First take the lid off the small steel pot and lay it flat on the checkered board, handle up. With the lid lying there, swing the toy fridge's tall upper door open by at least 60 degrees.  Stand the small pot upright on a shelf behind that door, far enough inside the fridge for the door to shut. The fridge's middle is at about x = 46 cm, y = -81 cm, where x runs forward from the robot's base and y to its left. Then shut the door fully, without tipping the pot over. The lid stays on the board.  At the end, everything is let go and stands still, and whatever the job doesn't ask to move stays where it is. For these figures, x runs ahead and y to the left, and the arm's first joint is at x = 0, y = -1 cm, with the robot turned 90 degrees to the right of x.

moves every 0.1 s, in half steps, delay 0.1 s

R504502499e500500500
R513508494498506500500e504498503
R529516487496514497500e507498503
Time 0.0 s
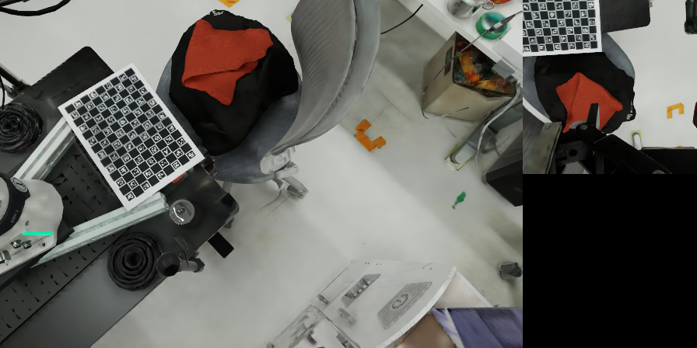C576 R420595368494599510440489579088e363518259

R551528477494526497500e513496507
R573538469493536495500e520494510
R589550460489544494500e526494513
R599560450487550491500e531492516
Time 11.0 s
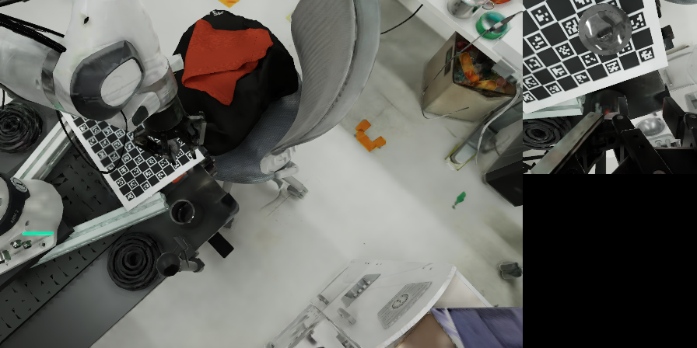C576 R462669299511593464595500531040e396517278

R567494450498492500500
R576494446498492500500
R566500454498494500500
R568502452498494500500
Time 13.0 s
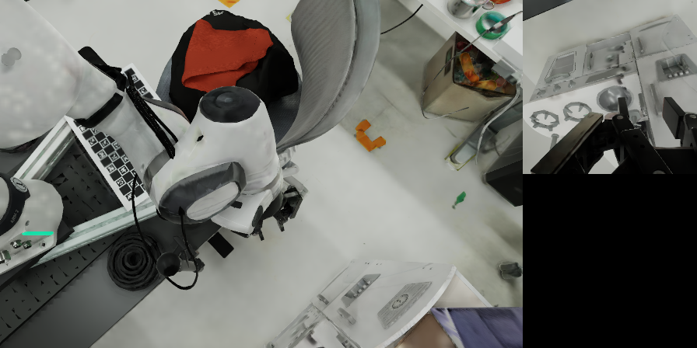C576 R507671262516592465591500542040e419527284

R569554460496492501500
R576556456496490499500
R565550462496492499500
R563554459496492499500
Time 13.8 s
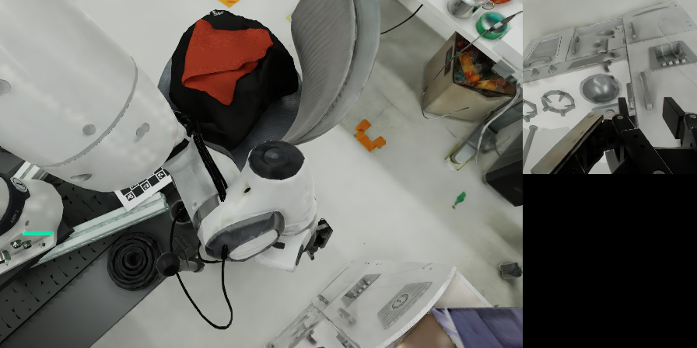C576 R524682248519591464588500548040e436540284

R558566462496490499500
R561576461496488499500
R551566467496490499500
R552570465496488497506
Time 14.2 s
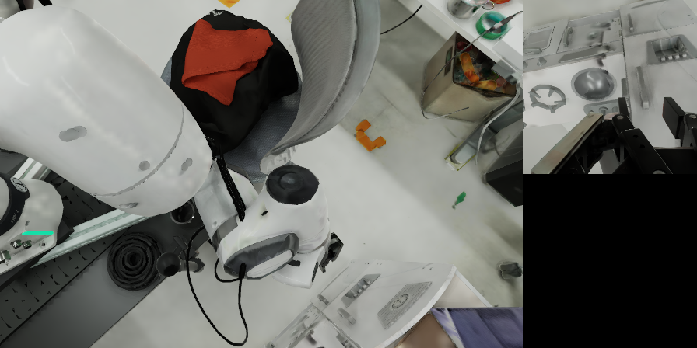C576 R530690241521590463586501551040e444548281

R554574464496488497506
R556578462494486497500
R551570467496488497500
R547566470496488497500
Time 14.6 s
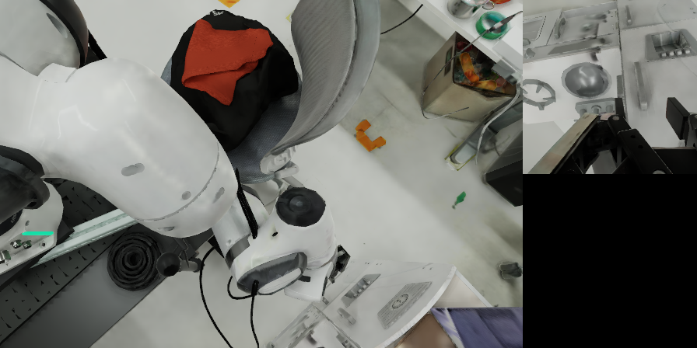C576 R536698235524590462584501554046e450557279

R543558476496490497500
R541550479496490497500
R536544485496490499500
R531538490496490499500
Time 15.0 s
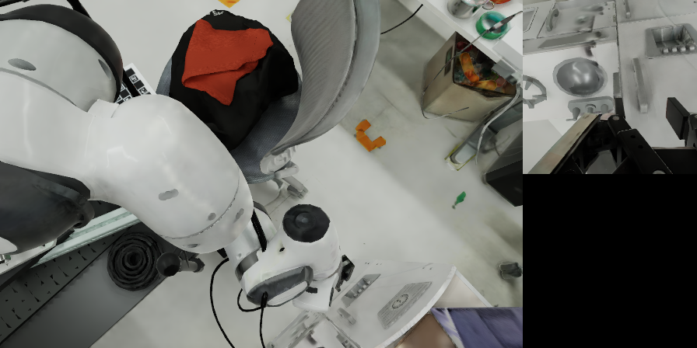C576 R541705230526589462582501557046e454565276

R526534493498492500500
R524530494498492500500
R521528496498492500500
R519526496498492500500
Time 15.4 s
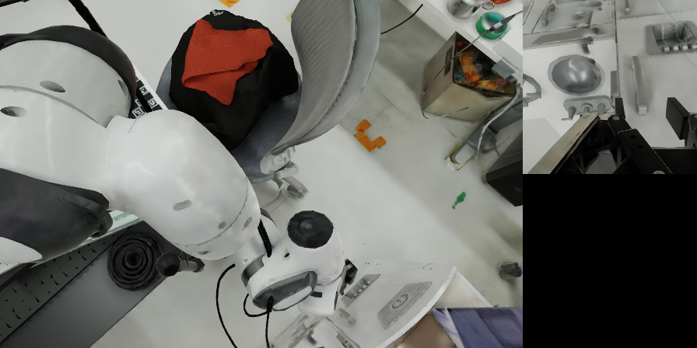C576 R543708228526588461581501558046e456570275

R519526496498492500500
R516524499498494500500
R514520503498494500500
R509518504500494500500
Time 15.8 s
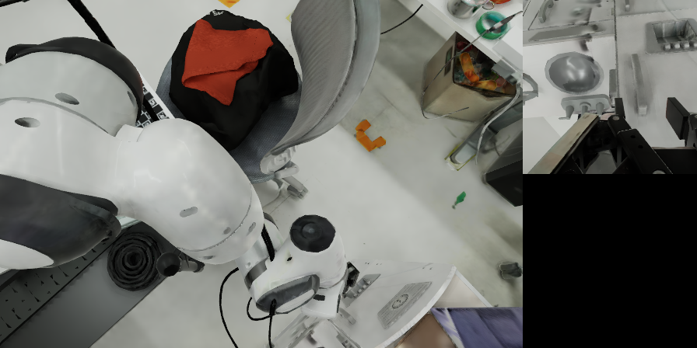C576 R545710226527588461581501559046e457572274

R507514505
R507512505
R507512505
R507512507
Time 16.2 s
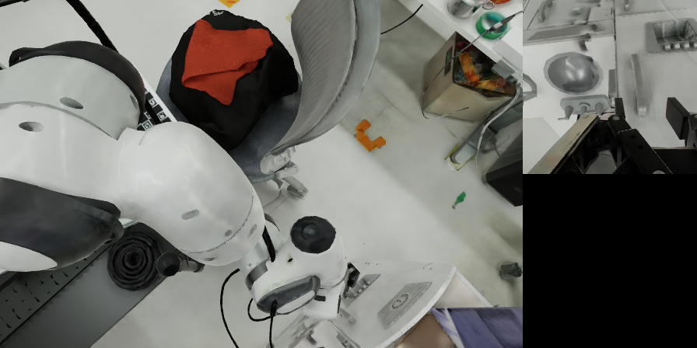C576 R545711226527588461581501559046e457573273

R505510507
R503508505
R502504500
hold
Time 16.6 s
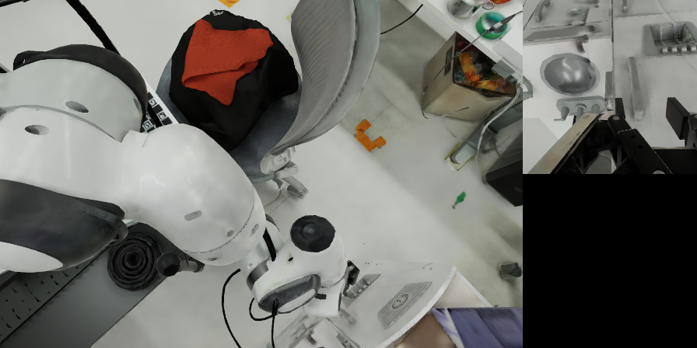C576 R546712227528588462579501561046e457574273

hold
hold
hold
hold
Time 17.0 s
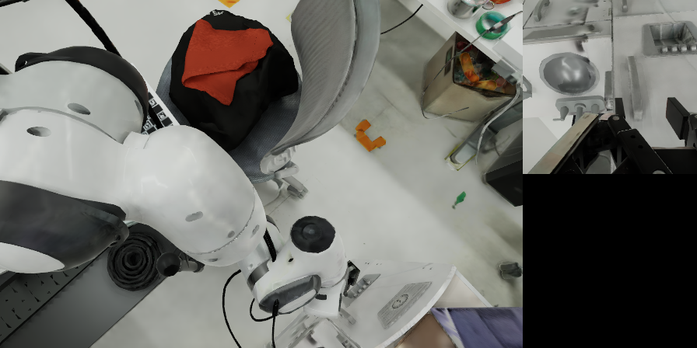C576 R546712227528588462579501561046e457575273

hold
R511522488
R521546474
R532568461
R538582452
R542584451498502500494
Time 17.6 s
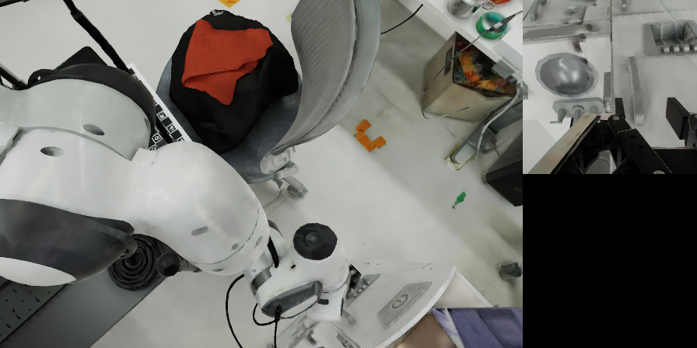C576 R548717224528588463579501561046e459579270

R543580455498502500494
R539564467
R533548478
R525534485
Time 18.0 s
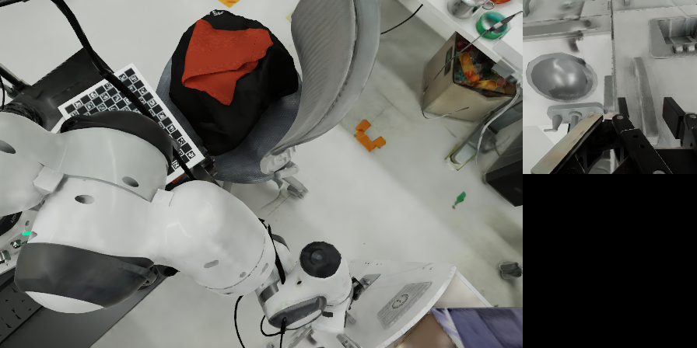C576 R552727218529588463579500561040e460591263

R521526488
R514518492
R509514496
R505510497
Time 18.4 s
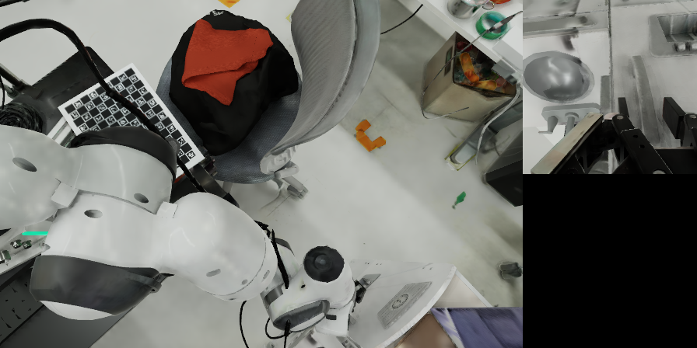C576 R555731216530588463579500562040e460596261

R502508498
R500506500499502504460
R500506500499502504460
R500504500500502502464
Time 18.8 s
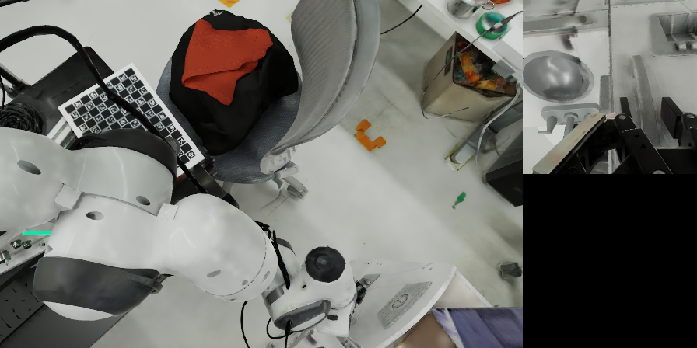C576 R555731216529588462579500562031e460597261

R500502500500502502474
R500502500500502500484
R500502500500502500486
R500502500500502500486
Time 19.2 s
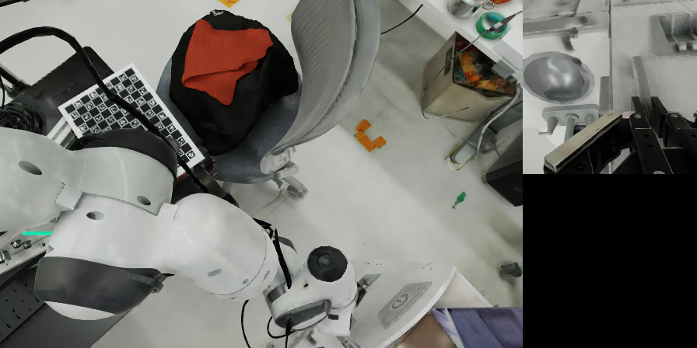C576 R556732216529588462579501561014e460598261

R500502500500502500486
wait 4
R494502509
R488502518500506500490
R477502542500510500490
R465502564500514500490
R458502588500518500490
R453502605500520500490
R457502614500520500490
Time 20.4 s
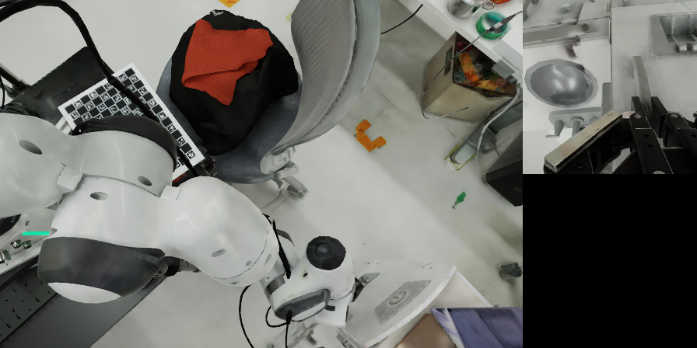C576 R553732220526588460582501557014e460596266

R460502619502518498490
R471502608502514498490
R480502594505510497490
R487502567505506497521
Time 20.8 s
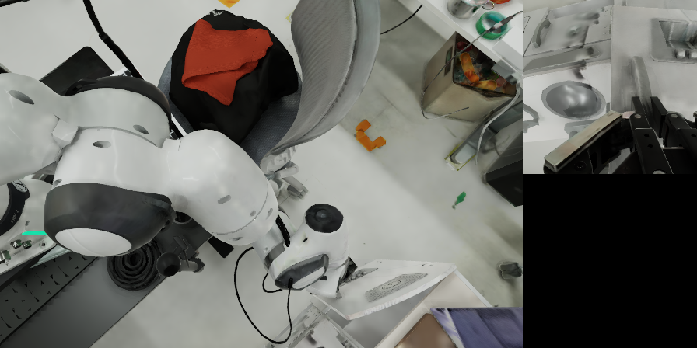C576 R548732232521587456588503548014e460593277

R493502547505500497521
R495502536505498497521
R496498520503500496512
R495494505
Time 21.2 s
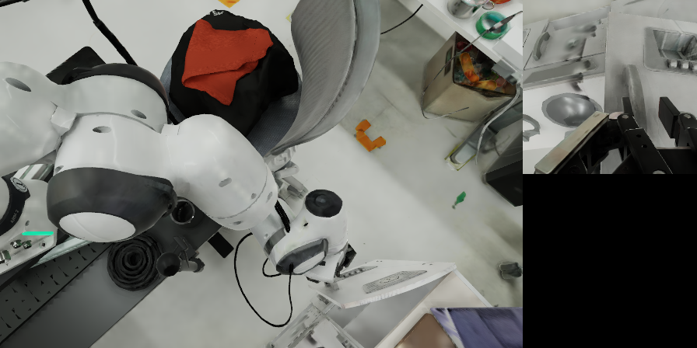C576 R548733239520588457588503547034e460592280

R496494501
R494494501
R494492499
R494492499
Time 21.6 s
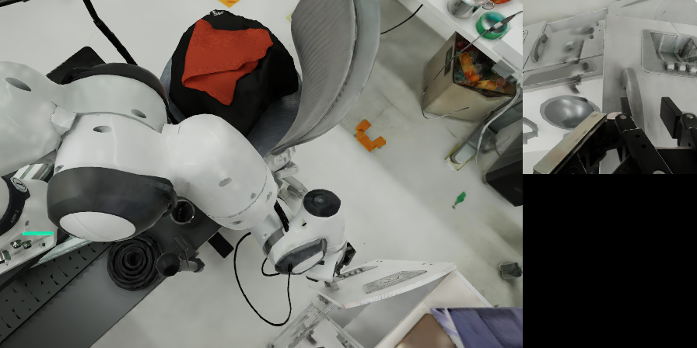C576 R547733240521588458588501548035e460592280

R496492499
R498492502
R500492502
R490464520500498500500
